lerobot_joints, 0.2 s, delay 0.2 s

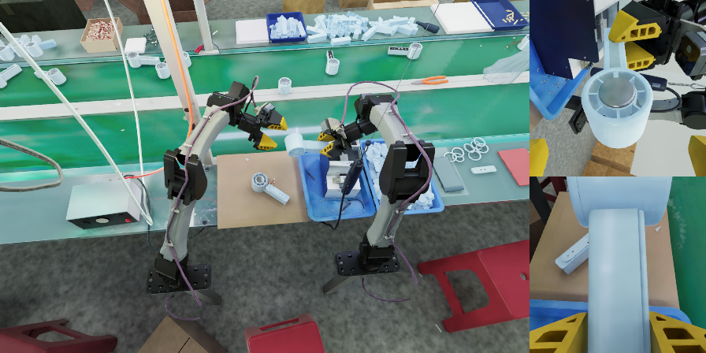R joints -3 110 94 -81 -55 -103, 350 -193 193, -3 82 -57, 100 7 6, 31. L joints -26 135 133 -70 71 -24, 372 -49 239, -33 -89 -30, -2 -32 95, 87. Camera -171 28 962, 48 -3 -88, -8 -100 -2
{"right_j1.pos": -2.9, "right_j2.pos": 110.4, "right_j3.pos": 94.0, "right_j4.pos": -80.6, "right_j5.pos": -55.2, "right_j6.pos": -102.6, "right_grip.pos": 33, "left_j1.pos": -26.4, "left_j2.pos": 135.4, "left_j3.pos": 133.1, "left_j4.pos": -70.2, "left_j5.pos": 71.3, "left_j6.pos": -23.6, "left_grip.pos": 94}

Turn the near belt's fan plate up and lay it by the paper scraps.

{"right_j1.pos": -2.9, "right_j2.pos": 110.5, "right_j3.pos": 94.0, "right_j4.pos": -80.4, "right_j5.pos": -54.8, "right_j6.pos": -102.4, "right_grip.pos": 22, "left_j1.pos": -31.3, "left_j2.pos": 130.3, "left_j3.pos": 118.3, "left_j4.pos": -45.7, "left_j5.pos": 70.8, "left_j6.pos": -39.4, "left_grip.pos": 88}
